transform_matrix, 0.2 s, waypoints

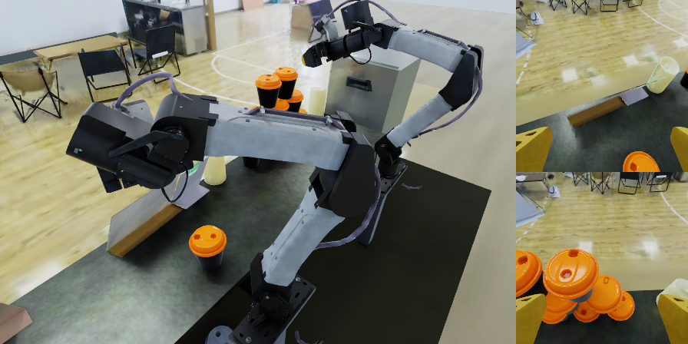R 333 -322 341, 89 -4 -45, -4 -100 0, 93. L 262 381 334, 81 -33 -48, -36 -93 4, 93. Camera -196 606 663, 51 -61 -61, -77 -64 0
right matrix: 0.453 -0.041 0.891 0.333 -0.014 -0.999 -0.039 -0.322 0.892 0.005 -0.453 0.341; gripper: 0.093
left matrix: 0.464 -0.359 0.810 0.262 -0.138 -0.932 -0.334 0.381 0.875 0.044 -0.482 0.334; gripper: 0.093

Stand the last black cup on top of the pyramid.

right matrix: 0.454 -0.041 0.890 0.333 -0.014 -0.999 -0.039 -0.322 0.891 0.005 -0.455 0.341; gripper: 0.094
left matrix: 0.419 -0.378 0.826 0.258 -0.160 -0.926 -0.342 0.379 0.894 0.011 -0.448 0.342; gripper: 0.094
